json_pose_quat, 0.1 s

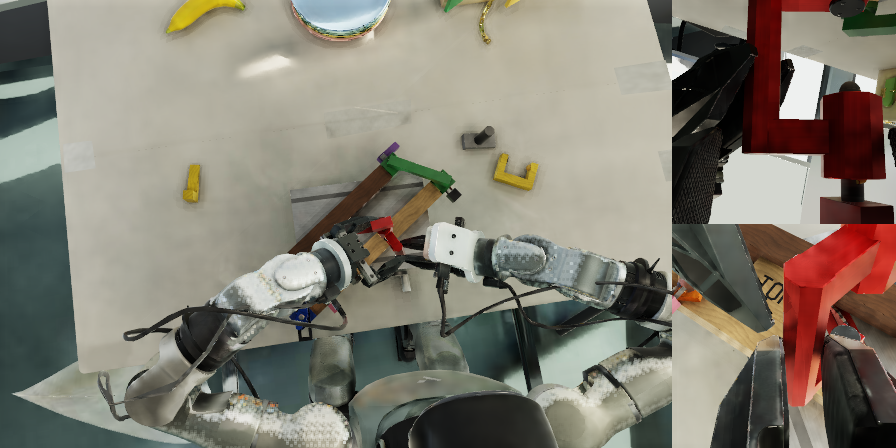R 228 -3 187, 22 81 -54, 96 -28 -3, 13. L 245 27 214, 30 -79 -53, 87 45 -18, 60. Camera 176 101 833, 16 -2 -99, -10 -99 0
{"right": {"position": [0.228, -0.003, 0.187], "rotation": [0.298, -0.708, -0.521, -0.374], "gripper": 0.013}, "left": {"position": [0.245, 0.027, 0.214], "rotation": [0.365, 0.416, 0.770, -0.316], "gripper": 0.060}}

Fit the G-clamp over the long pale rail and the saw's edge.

{"right": {"rotation": [0.299, -0.708, -0.520, -0.374], "gripper": 0.000}, "left": {"position": [0.236, 0.057, 0.230], "rotation": [0.361, 0.418, 0.777, -0.301], "gripper": 0.061}}
